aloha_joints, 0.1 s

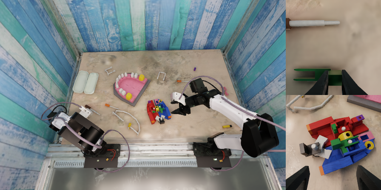R joints 23 73 43 -34 -40 -52, 210 -97 112, 5 72 -69, 100 -9 -1, 59. L joints 59 74 33 -51 31 95, 157 400 33, 41 -29 -86, -57 -82 0, 17. Camera -176 59 924, 50 1 -86, -1 -100 -2
[1.021, 1.290, 0.576, -0.895, 0.534, 1.655, 0.19, 0.407, 1.274, 0.745, -0.593, -0.693, -0.915, 0.65]

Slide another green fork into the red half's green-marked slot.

[0.891, 1.195, 0.676, -1.079, 0.484, 1.521, 0.03, 0.367, 1.343, 0.778, -0.672, -0.778, -0.829, 0.66]
